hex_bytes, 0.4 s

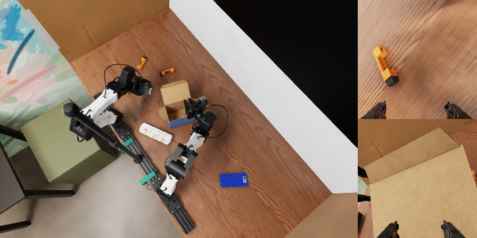R 64 1145 468, -53 9 84, 76 49 43, 30. L -160 1191 584, 65 67 35, -17 58 -80, 39. Camera 1349, 1 95 31, 100 -1 0

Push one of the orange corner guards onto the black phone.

800800800800800800B066306B592E7B57DB592768
